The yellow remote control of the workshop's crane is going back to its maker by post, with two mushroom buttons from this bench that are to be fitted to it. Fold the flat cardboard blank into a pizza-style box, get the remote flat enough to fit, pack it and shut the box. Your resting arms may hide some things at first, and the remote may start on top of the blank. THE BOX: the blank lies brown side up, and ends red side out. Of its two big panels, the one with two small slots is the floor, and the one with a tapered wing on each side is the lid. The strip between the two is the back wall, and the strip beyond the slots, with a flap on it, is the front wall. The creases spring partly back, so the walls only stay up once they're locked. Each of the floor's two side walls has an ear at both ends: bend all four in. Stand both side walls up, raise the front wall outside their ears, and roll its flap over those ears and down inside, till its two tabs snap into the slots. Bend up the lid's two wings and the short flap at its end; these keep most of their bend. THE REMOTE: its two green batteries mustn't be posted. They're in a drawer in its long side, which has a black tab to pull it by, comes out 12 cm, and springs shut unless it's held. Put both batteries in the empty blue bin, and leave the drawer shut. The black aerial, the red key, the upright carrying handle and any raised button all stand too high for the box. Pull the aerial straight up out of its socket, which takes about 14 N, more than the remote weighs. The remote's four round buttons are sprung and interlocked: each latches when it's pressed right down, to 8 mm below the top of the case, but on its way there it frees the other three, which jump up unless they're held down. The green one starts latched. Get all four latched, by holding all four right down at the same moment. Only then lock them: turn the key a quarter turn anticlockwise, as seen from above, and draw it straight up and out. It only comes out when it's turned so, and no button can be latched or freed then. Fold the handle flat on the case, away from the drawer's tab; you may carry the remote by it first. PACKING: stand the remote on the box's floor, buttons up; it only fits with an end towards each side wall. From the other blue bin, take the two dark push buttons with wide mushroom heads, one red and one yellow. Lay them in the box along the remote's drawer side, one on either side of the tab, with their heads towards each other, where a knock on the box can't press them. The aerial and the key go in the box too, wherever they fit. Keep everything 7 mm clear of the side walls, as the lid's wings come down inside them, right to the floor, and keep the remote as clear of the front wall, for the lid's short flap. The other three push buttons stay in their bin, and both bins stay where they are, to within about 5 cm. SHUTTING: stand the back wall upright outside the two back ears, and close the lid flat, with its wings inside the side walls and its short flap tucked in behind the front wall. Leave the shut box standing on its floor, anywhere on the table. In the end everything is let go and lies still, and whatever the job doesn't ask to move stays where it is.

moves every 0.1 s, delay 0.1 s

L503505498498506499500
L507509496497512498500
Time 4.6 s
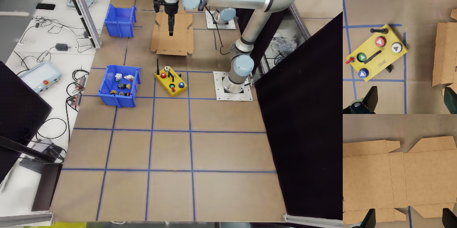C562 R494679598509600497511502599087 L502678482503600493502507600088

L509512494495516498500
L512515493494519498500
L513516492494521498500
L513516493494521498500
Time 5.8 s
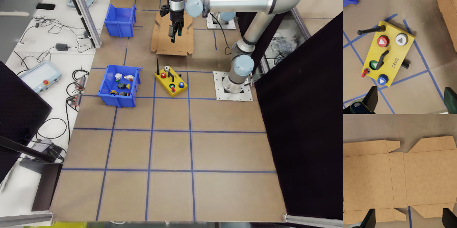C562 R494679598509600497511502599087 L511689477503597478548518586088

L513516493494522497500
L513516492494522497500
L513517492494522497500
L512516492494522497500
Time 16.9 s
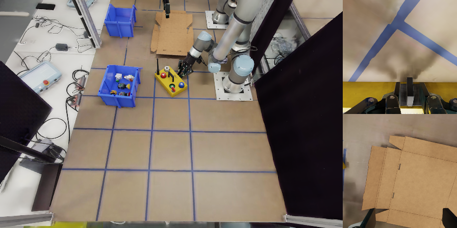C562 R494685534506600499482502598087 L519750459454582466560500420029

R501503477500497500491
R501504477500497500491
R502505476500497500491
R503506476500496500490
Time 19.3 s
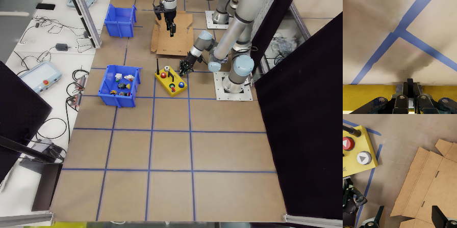C562 R501697503504600500466501594065 L521750461454582465560500420009

R509513482500497500494 L509501505
R509514482500497500494 L509501505
R509514481500497500494 L510501506
R509514481500497500490 L510501506
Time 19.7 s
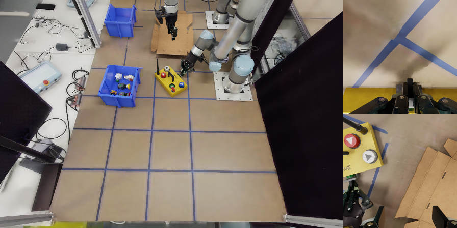C562 R504700498503600500463501593064 L523750462454582465560500420009

R509514481500497500500 L510501506
R509513480500497501500 L510501506
R509513480500496501500 L510501506
R509512482500497501500 L510501505
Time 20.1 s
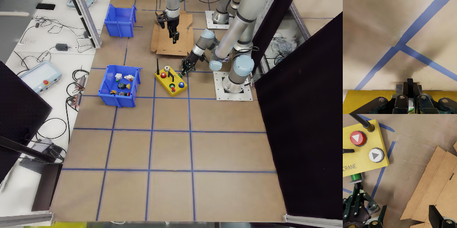C562 R506703493503600500460501592055 L525750464454582465560500420009

R509513482500497501500 L510501505
R509513483500497500500 L510501505
R510514483500497500500 L510501506
R510515483500496500500 L510501506
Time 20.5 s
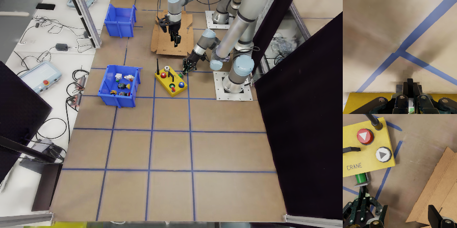C562 R508706490503600500458501591055 L527750465454582466560500420009

R511515483500496500500 L510501506
R511515482500496501500 L510501506
R511515482500496501500 L510501506
R510515484500497501500 L509501505
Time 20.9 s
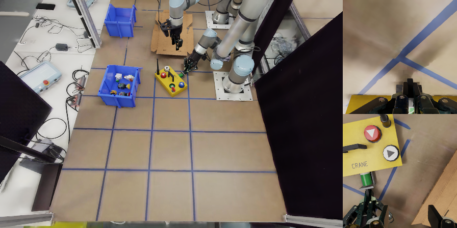C562 R510709486503600500456501590055 L529750467454582465560500420009

R511516485500497500492 L509501505
R512516487500497500492 L510501505
R513517487500497500492 L510501505
R514517487500497500490 L510501506
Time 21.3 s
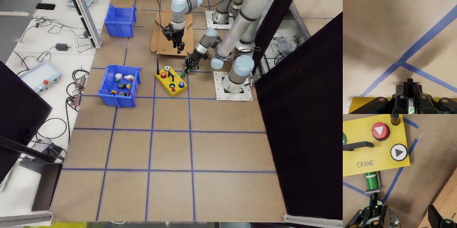C562 R513713482502600500453501588053 L531750468454582465560500420009

R514518487500497500500 L510501506
R514518487500496500500 L510501506
R514518487500496500500 L510500506
R513517488500497500500 L510500505
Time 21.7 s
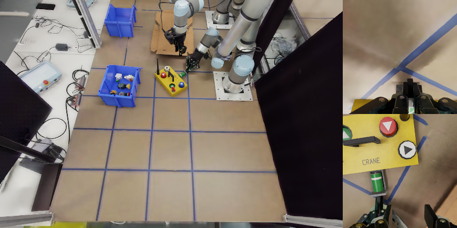C562 R516717479502600500451501587046 L533750470454582465560500420009

R513518489500497501500 L510500505
R514518490500497501500 L510501505
R514519491500497501500 L510501505
R515519492500497500500 L510501505
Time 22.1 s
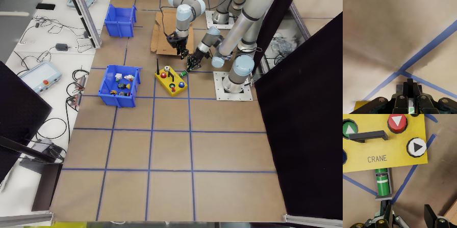C562 R519720476501600500449501586045 L535750471454582466560500420009

R515519492500496500500 L510501505
R515519492500496500500 L510501505
R515519492500496500500 L510501505
R515518492500497500500 L509501505
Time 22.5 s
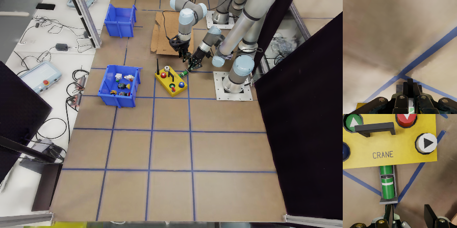C562 R523725475501600500446501584045 L537750473454582466560500420009

R514517493500497500500 L509501505
R513516494 L508501504
R512515494500497500500 L508501504
R511514495 L507501504
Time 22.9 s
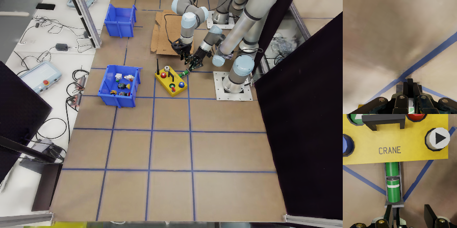C562 R526729473501600500444501583045 L538750474454582465560500420009

R510513495 L507501503
R510512496500498501500 L506501503
R509511497 L506501502
R508510497 L506501502
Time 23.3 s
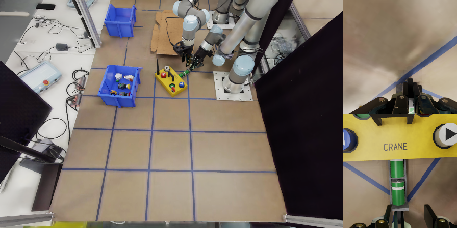C562 R528731472501600500443501582045 L540750475454582465560500420009

R507509497500498500500 L505501502
R506508498 L505501501
R506507498 L504501501
R505507498 L504501501
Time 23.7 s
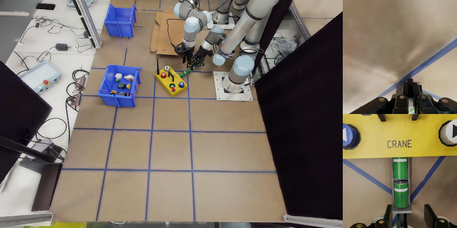C562 R530733471500600500442500581045 L540750476454582466560500420009

R505506498 L504501501
R505506498 L504501501
R504505498 L504501501
R504505498500499500500 L503501500
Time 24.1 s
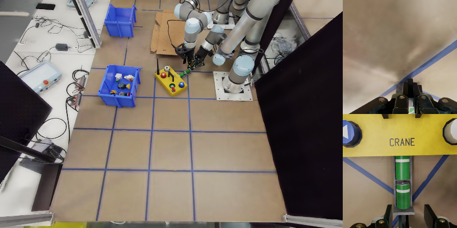C562 R531734471500600500441500581045 L541750476454582466560500420009

R504505498 L503501500
R504505499 L503501500
R503505499 L503501500
R503505499 L503501500
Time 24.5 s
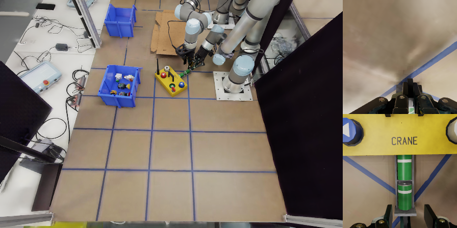C562 R532735470500600500441501581045 L541750476454582466560500420009

R503504499 L503501500
R503504499 L502500500
R503504499501499500500 L501500501
R504504499 L501500501
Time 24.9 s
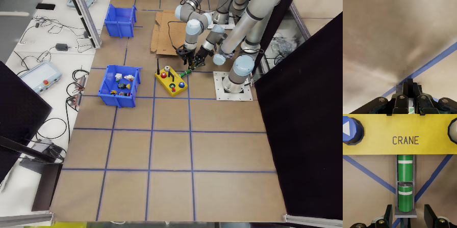C562 R532736470500600500441501580045 L542750476455582465560500420009

R503504499
R502503499
R501502499
hold
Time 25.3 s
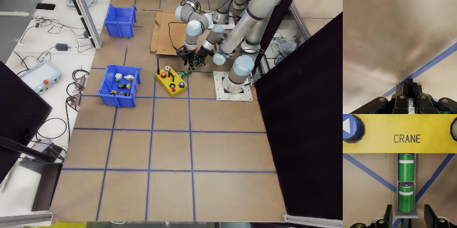C562 R533737470500600500440500580045 L543750477455582465560500420009

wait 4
R502501501
R503501503500502500500
R503507503499502500494
R503513503499502500494
R502514502499501500494
R501517501499501500490
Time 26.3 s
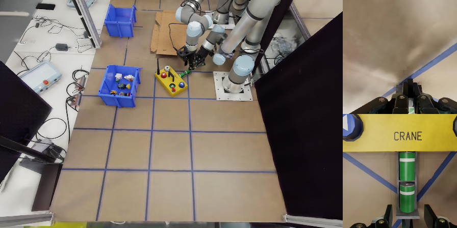C562 R534739470500600500441500581044 L543750477455582465560500420009

R501520501500501500494
R501520501
R500521501
R500521501
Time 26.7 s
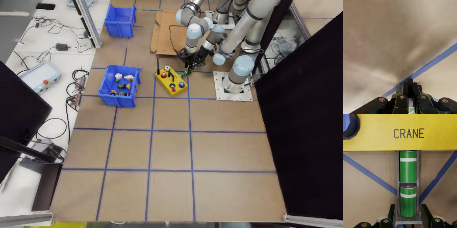C562 R534743470500600500441500581036 L542750477455582465560500420009

R500522501
R500523501
R500518501
R500512501
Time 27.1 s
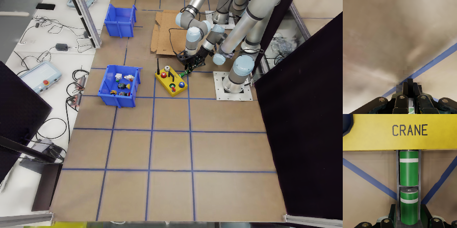C562 R534749470500600500441500581036 L542750477455582465560500420009

R500507501
R500504501
R500502501500500500464
R500502501500500500464
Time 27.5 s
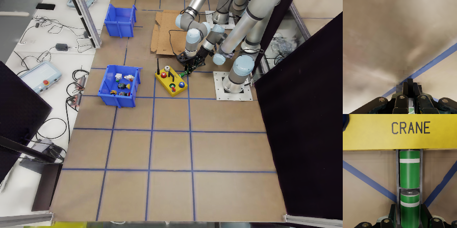C562 R534750470500600500441500581036 L542750477455582465560500420009

R500501501500500500464
hold
R500500500500500500474
R500500500500500500475
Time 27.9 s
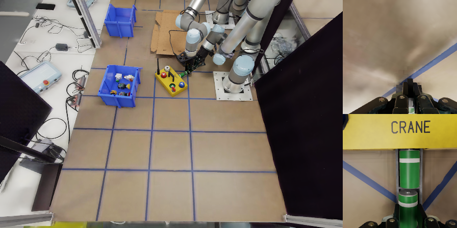C562 R534751470500600500441500581025 L543750477455582465560500420009

R500500500500500500475
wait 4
R500477500
R500455500
R494432501
R486415500
R487431500
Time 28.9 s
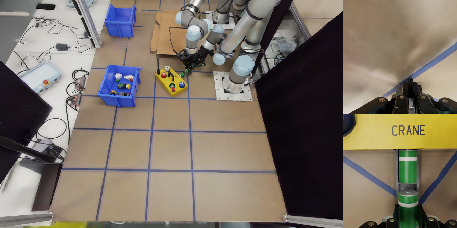C562 R534743471501600501441500581025 L543750477455582465560500420009

R478431510
R470432518
R462434534
R457435547
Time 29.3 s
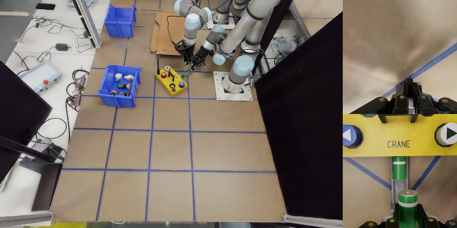C562 R529727473501600501441500581025 L543750477455582465560500420009

R466451540
R476466530
R486479517
R493488509
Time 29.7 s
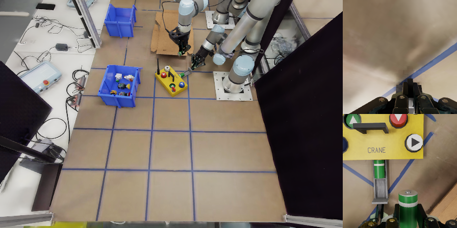C562 R520714482500600500441500581025 L542750477455582465560500420009

R497494504
hold
R502501497
R503503496
